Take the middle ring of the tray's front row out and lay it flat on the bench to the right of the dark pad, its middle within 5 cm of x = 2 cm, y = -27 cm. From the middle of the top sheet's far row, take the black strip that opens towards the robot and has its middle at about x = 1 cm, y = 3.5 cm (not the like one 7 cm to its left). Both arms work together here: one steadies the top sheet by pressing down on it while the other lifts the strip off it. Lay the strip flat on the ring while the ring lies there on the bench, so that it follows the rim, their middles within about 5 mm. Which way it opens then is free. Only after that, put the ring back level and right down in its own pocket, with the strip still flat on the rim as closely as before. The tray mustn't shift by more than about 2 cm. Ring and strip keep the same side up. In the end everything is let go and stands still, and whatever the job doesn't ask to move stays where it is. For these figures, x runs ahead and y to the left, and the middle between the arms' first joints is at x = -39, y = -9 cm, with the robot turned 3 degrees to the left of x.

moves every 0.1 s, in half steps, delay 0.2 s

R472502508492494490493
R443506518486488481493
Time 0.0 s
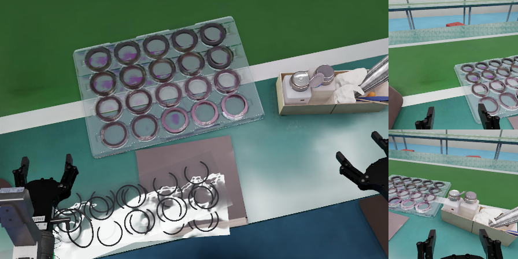C570 R575714321454526585587499548070e599695185 L436716316495525597600499505071e444705171

R443492518491486486495
R443492518491486486491
R436500521486486481492
R443492518491488484495
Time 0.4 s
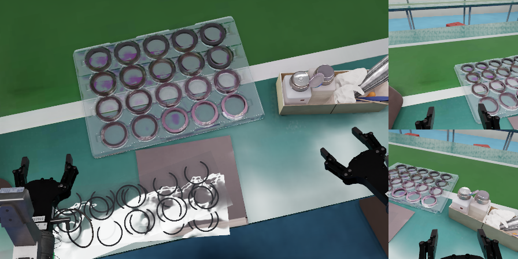C570 R566717324452539578584495554063e604696192 L436716316495525597600499505071e444705171

R442490520491486484491
R434498523486486481491
R444490521493488484494
R444490521493486484491
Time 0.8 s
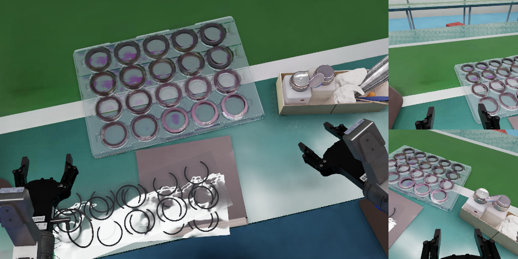C570 R555718327451554569578491562052e609699205 L436716316495525597600499505071e444705171

R438500522486486481492
R448494522491488486495
R446492523491488484491
R438502524484486478492
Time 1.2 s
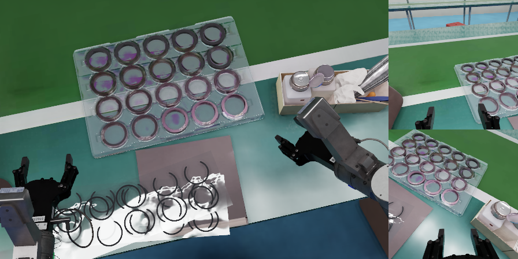C570 R544718330453565560571488569042e612700225 L436716316495525597600499505071e444705171

R446492523491486484495
R449492528494484489491
R468500516492492490492
R461496518489494483495e556370633
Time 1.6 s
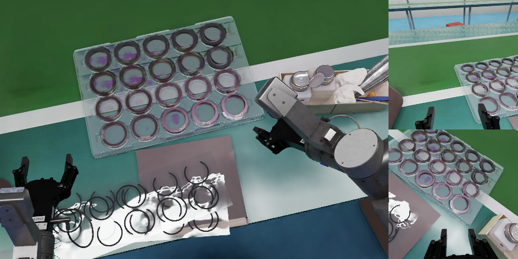C570 R533719334456575549562487577033e611697245 L436716316495525597600499505071e444705171

R470500516490496481500e549366627
R462506525486492470492e515348650
R458512536483490466492e473344656
R467502540490492471495e460376618
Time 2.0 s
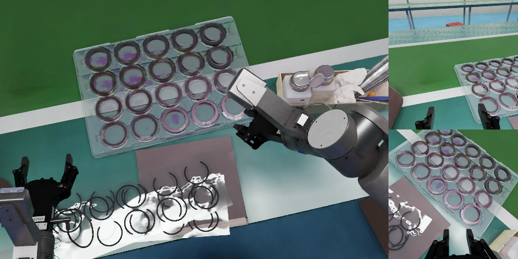C570 R523719334456580540556490582026e613684261 L436716316495525597600499505071e444705171

R464504545493492474494e439408593
R447514538492488480495
R448518524491490486500
R453526521491492486500
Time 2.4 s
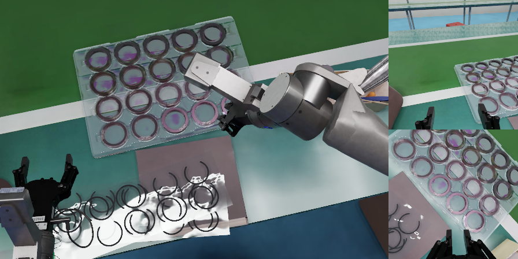C570 R514723340469590529549489587017e605664283 L436716316495525597600499505071e444705171

R451538520491490486500e416454541
R449540520491490486500e410450536
R472522518496496489500
R476516515498496491495
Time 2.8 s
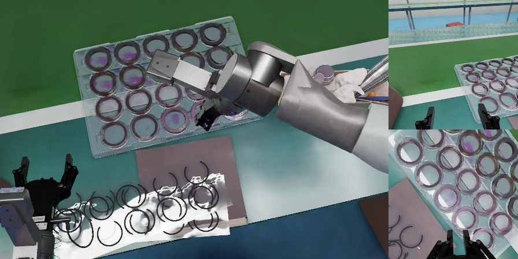C570 R504730343475595519541492591016e590657291 L436716316495525597600499505071e444705171

R475522511495496493495
R473520511497496493500
R478516508497496495500e451470508
R482514506497496495500e458468505
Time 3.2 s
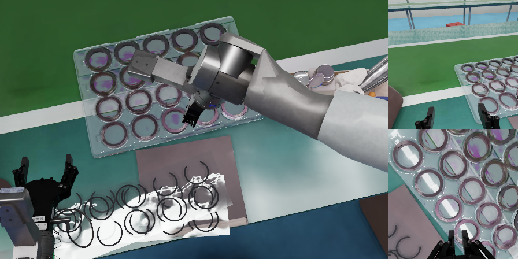C570 R499734345481597516538493592011e578653294 L436716316495525597600499505071e444705171

R493508513501498494500
R490508508501498496500
R489508504498498498500
R489508504498498498500
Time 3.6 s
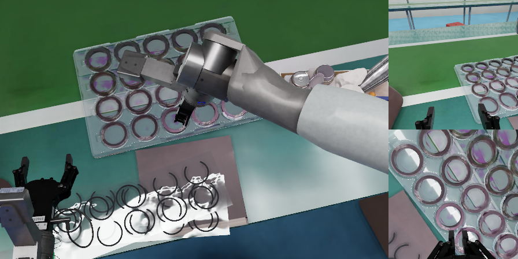C570 R496737346483598514536493593011e570649295 L436716316495525597600499505071e444705171

R489508506499498496500e465484499
R493506505e475484501
R499498506
hold
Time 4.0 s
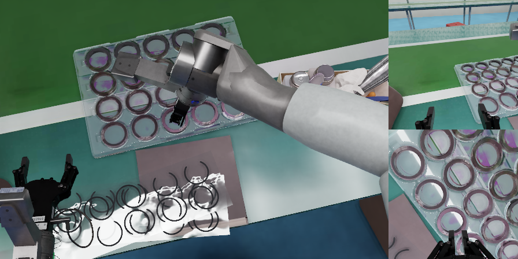C570 R493739347485598512535494594011e565648295 L436716316495525597600499505071e444705171

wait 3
R497506497
R495510495
R495512495
R493514494
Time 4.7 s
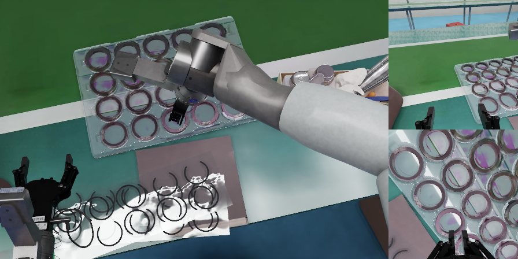C570 R493739347485598512534493594011e564647295 L436716316495525597600499505071e444705171

R493514494
R493514492
R493514494
R493516494e490496500
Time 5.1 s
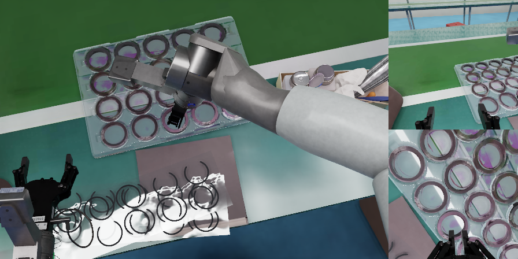C570 R493741346486598512534493594011e563649295 L436716316495525597600499505071e444705171

R495514495e492492500
R502510502
R499510504
R498512500
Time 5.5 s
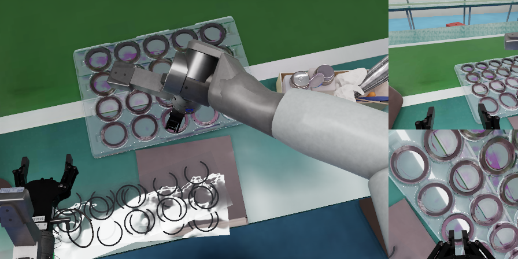C570 R492744345485598512534494594011e562649294 L436716316495525597600499505071e444705171

R499516496
R500518498
R500516500
R500512498
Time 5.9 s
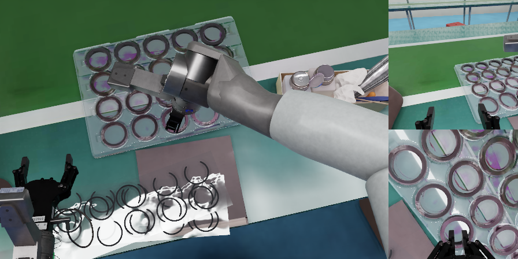C570 R491746345485598512534494594011e561650294 L436716316495525597600499505071e444705171

R498510498
R498510498
R498510498
R500510498
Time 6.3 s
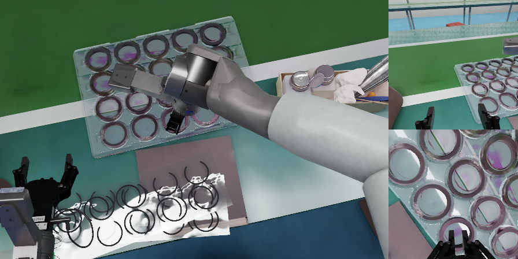C570 R491748346485598512535493594011e560651294 L436716316495525597600499505071e444705171

R500510498
R498510498
R498510498
R500500500
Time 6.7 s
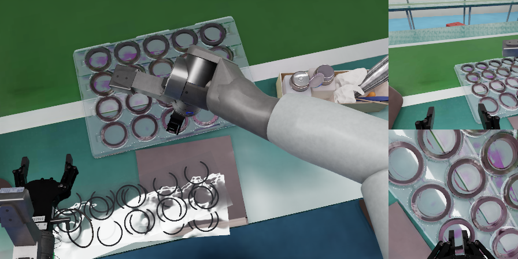C570 R492749346485598512535493594011e560651294 L436716316495525597600499505071e444705171

R500500500
hold
hold
R500498500500500500517
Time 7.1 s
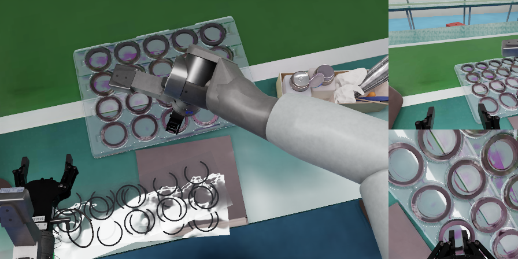C570 R491749346485598512534494594011e560651294 L436716316495525597600499505071e444705171

R500496500500500500517
R500498498500500500512
R500500498500500500507
R500500498500500500507
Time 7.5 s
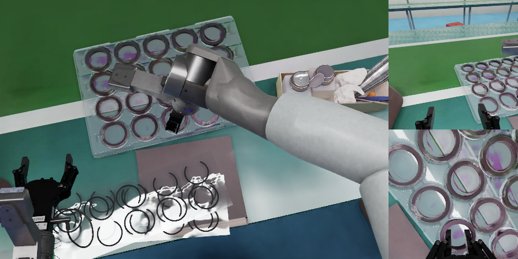C570 R491748346485598512534493594020e559651294 L436716316495525597600499505071e444705171

R500500498500500500506
R500488498500500500506
R502476498500502500507
R506460499500500500507
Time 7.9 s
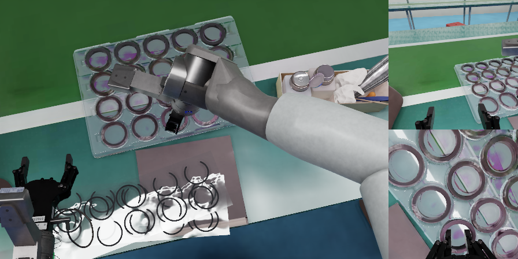C570 R491748346485598512534493594021e560650294 L436716316495525597600499505071e444705171

R511450496500500500506
R534464485500494502506
R554484475500488502506
R563496473500488500506
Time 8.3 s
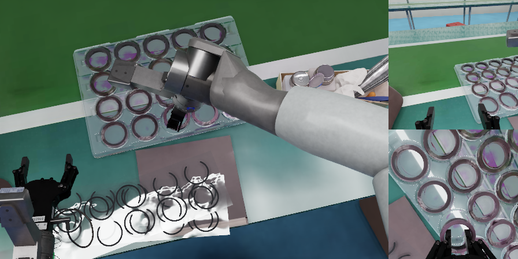C570 R493741344485598512533494594021e565647295 L436716316495525597600499505071e444705171

R561498472500488500506
R564498469500488500506
R570500468500488500506
R543500479500494500506e540476494
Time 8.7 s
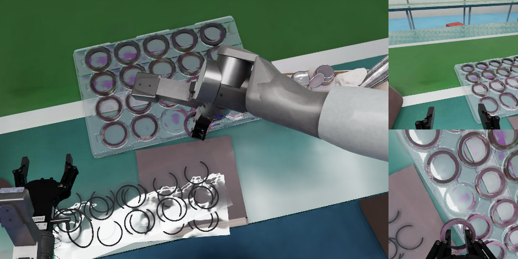C570 R505740339484598511525494597021e578643295 L436716316495525597600499505071e444705171

R543500479500494500506e539476492
R555498473500488500506
R570500468498488500506
R543498481500494500506
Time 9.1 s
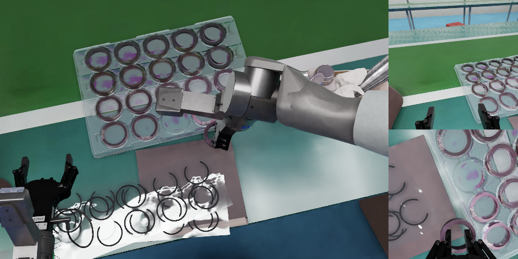C570 R515740334483598510518494598021e589638294 L436716316495525597600499505071e444705171

R541498478500494500506
R553500470500488500506
R569502466500488500506
R543500479500494502506
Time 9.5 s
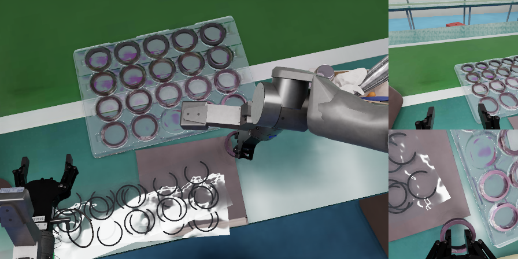C570 R525741328483598508511494599021e598636291 L436716316495525597600499505071e444705171

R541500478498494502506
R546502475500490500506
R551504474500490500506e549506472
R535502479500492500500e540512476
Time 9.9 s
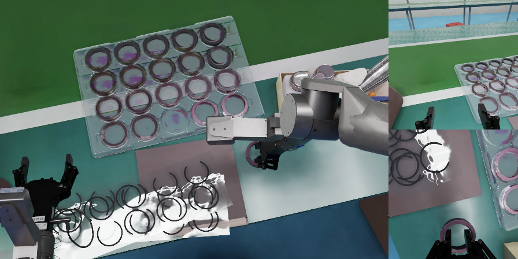C570 R536741324482598507505494600022e607634287 L436716316495525597600499505071e444705171

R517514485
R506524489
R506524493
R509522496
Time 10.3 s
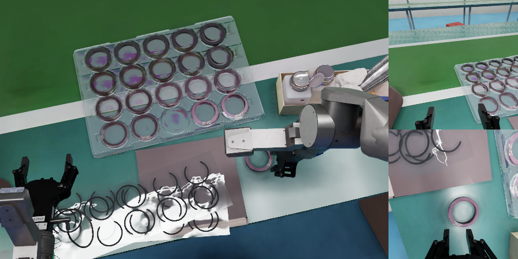C570 R542743320482598506500494600026e613635283 L436716316495525597600499505071e444705171

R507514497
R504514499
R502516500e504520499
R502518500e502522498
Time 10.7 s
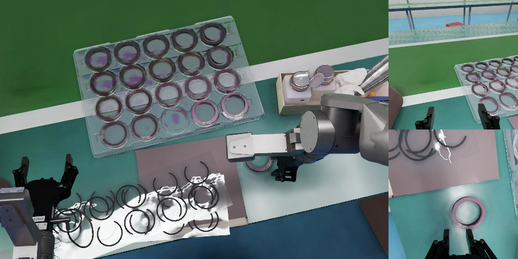C570 R543746319482598506500494600026e613637283 L436716316495525597600499505071e444705171

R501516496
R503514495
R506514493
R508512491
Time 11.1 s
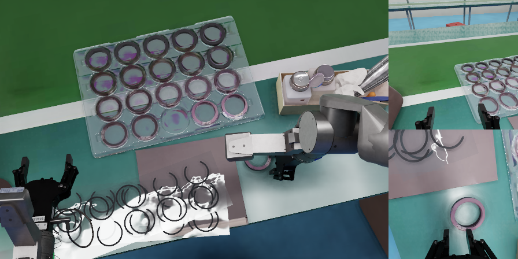C570 R542747321481598507500493600026e614639283 L436716316495525597600499505071e444705171

R508512491
R508512491
R508512491
R508512491
R508512491
R506498493
R503482495
R493480503496500499484
R481480514500500502483
R478486518502500500489
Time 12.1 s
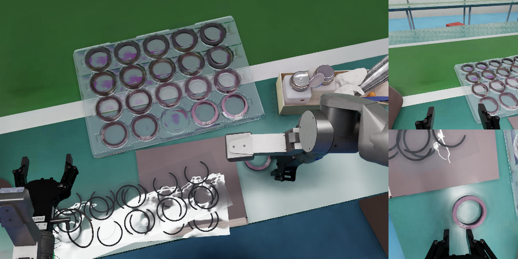C570 R542746320482598505500494600024e613638283 L436716316495525597600499505071e444705171

R481488512
R485490511
R488492510
R488492510
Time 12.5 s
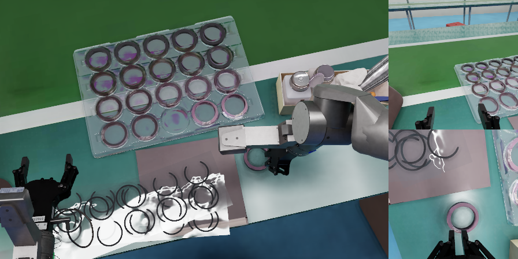C570 R539744322482598506500494600011e611637285 L436716316495525597600499505071e444705171

R488492510
R488492510
R492494507
R495496503
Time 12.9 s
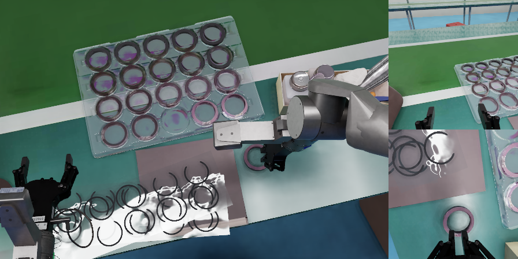C570 R537742324482598506500494600011e609637286 L436716316495525597600499505071e444705171

hold
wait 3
R493510503
R489520504
R488524499
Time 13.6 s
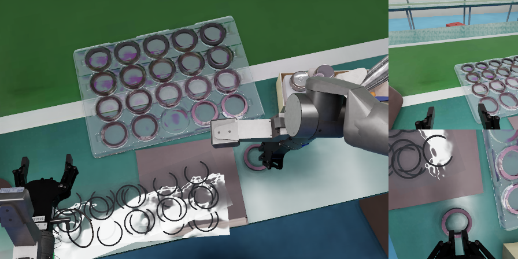C570 R536742325482598506500494600011e608637286 L436716316495525597600499505071e444705171

R492516498
R496514499
R498516500
R498518498
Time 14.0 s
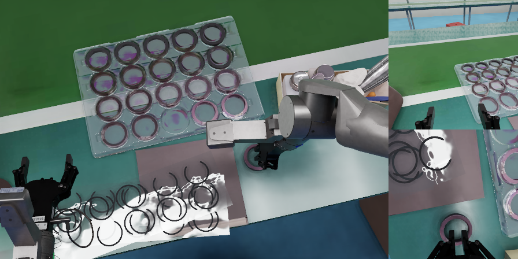C570 R534745325482598506500494600011e606639287 L436716316495525597600499505071e444705171

R498514498
R500514498
R500514498
R500510498500500500517
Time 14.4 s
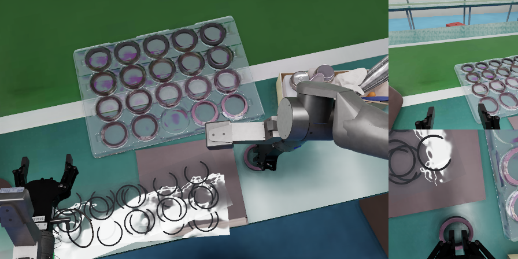C570 R534748325482598506500494600011e606640288 L436716316495525597600499505071e444705171

R500506498500500500517
R500504498500500500511
R500504498500500500506
R500504498500500500506
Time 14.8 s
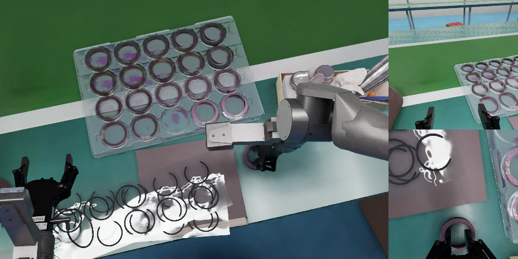C570 R534749325482598506501494600021e605641288 L436716316495525597600499505071e444705171

R500504498500500500506
R500504498500500500506
R501504496500500500506
R503504497498500500506
R503504497498500500506
R503504497500500500506
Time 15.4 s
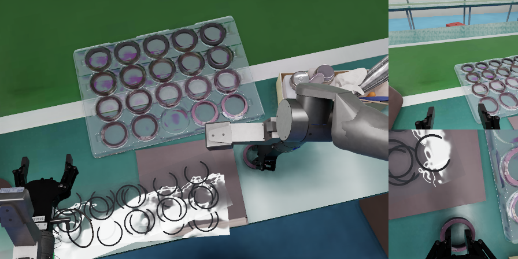C570 R534749326482598507501494600021e605641288 L436716316495525597600499505071e444705171

R503504497500500500506
R503504497498500500506
R503504497498500500506
R503492495498500500506
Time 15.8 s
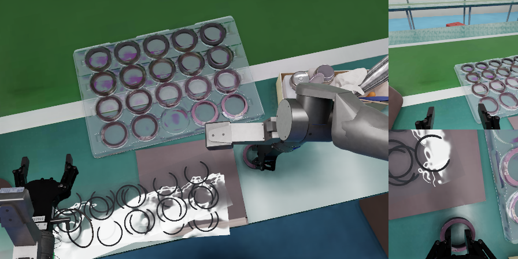C570 R534749326482598507501493600021e605641288 L436716316495525597600499505071e444705171

R503480495500500500506
R517480489500500500506
R528488485500500500506
R535496481500500500506
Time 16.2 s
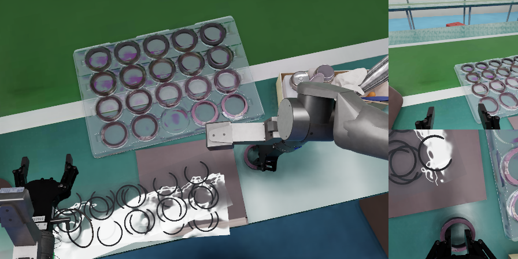C570 R534747325482598506501494600021e607640287 L436716316495525597600499505071e444705171

R530498482500500500506
R526498485500500500506
R516498491500500500506
R511504494500500500506
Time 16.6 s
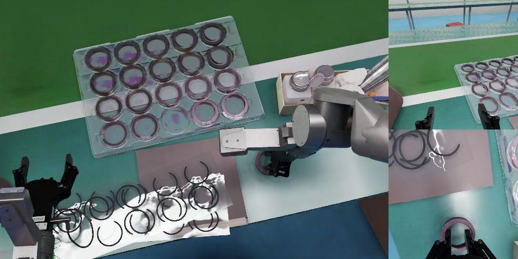C570 R540746321482598506501494600021e612638284 L436716316495525597600499505071e444705171

R509508494500500502506
R508510493500500502506
R505514495500500500506
R503516497500500500506
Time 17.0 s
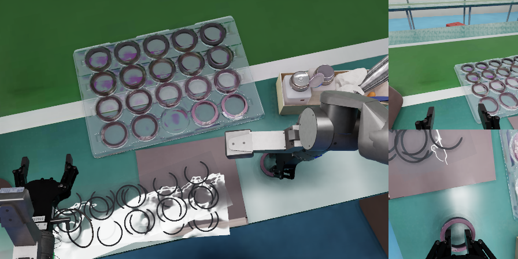C570 R542747321482598506501494600021e614638283 L436716316495525597600499505071e444705171

R503516497500500500506
R500510498500500500506
R500504498500498500506
R500504498500498500506
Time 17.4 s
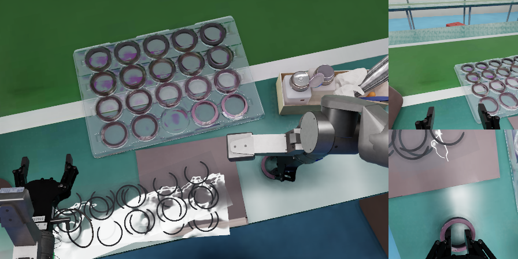C570 R543749320481598506501494600021e614639283 L436716316495525597600499505071e444705171

R501504496498500500506
R503504497498500500506
R503504497498500500506
R503502497500500500506
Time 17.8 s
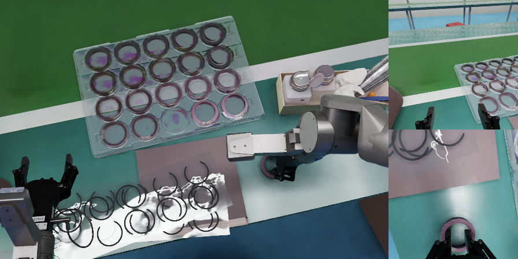C570 R542749320481598506501494600021e614639283 L436716316495525597600499505071e444705171

R503502497500500498506
R503504497500500498506
R503504497498500500506
R501504496498500500506
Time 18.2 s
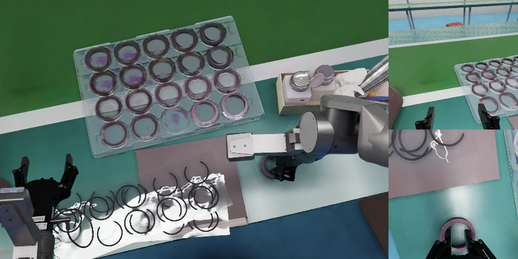C570 R542749320481598506501494600021e614639283 L436716316495525597600499505071e444705171

R503504497500500500488
R503502497500500500488
R501502496498500500491
R501502496
